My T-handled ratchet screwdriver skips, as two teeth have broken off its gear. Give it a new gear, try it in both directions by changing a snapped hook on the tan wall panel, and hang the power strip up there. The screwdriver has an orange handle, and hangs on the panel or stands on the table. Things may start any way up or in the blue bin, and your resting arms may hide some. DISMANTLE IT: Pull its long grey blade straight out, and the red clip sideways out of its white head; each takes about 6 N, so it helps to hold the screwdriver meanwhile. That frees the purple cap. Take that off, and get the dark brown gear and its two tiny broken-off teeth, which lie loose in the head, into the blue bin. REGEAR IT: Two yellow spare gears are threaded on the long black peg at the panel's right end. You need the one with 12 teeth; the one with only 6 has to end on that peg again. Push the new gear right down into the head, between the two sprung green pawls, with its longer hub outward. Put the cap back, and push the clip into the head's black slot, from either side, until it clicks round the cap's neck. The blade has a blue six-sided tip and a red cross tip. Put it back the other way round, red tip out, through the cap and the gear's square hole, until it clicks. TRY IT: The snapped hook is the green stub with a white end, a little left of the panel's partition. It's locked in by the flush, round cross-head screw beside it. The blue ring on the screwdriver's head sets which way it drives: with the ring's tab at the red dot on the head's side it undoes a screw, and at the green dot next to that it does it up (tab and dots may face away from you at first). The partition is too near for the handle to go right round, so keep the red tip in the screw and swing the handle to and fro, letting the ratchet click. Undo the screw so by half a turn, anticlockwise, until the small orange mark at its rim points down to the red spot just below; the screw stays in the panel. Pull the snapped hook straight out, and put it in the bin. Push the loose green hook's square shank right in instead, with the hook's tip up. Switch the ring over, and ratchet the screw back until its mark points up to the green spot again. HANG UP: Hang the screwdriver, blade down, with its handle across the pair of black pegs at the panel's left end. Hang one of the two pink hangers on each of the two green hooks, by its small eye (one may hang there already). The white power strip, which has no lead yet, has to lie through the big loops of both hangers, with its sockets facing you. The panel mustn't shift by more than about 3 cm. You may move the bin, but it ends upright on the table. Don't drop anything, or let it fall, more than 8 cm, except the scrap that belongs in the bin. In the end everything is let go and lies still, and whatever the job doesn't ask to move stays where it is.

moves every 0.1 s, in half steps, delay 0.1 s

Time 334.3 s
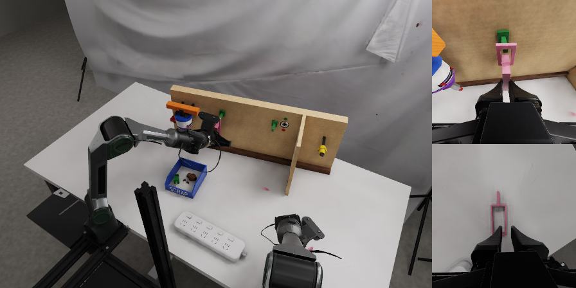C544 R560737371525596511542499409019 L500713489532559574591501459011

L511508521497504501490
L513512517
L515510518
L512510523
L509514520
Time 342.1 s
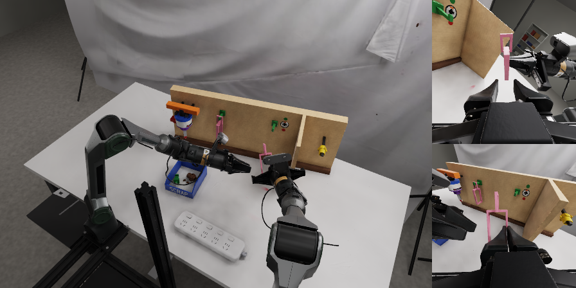C544 R547702436493540591599491512003 L528704436596526488505444417032

R498496503
hold
hold
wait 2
L523504497
L544510493499500497500
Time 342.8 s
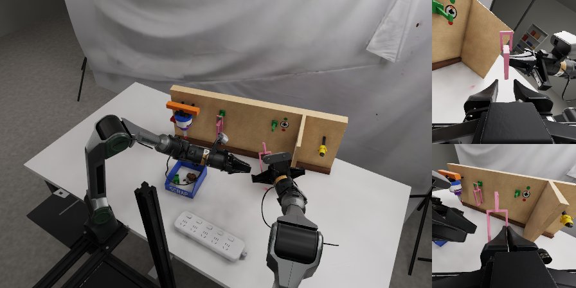C544 R546702437493540592599491512003 L528704436596526488505444417032

L561512492
L569514490500498496500
L547508496
L526504499
L511500502
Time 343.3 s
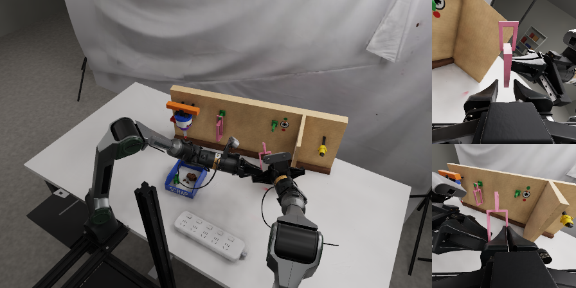C544 R546702437493540592599491512003 L538707435597523488504442418032

L506500501
L504500500
L504500500
L504500500
hold
